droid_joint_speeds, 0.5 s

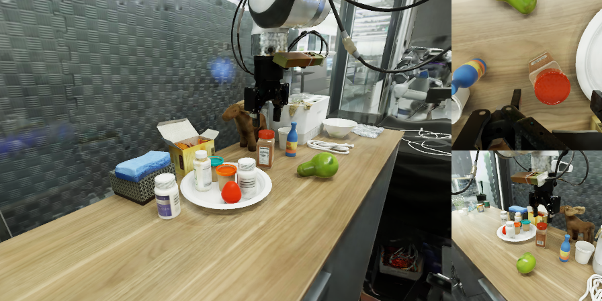R joints 1 19 -9 -100 2 118 -1, 636 -89 131, -1 0 -100, 16 99 0, 72. Camera 299 432 298, 64 -68 -37, -73 -68 -3

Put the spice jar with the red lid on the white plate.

[0.00, 0.07, 0.00, -0.05, 0.02, 0.11, -0.01, 0.18]
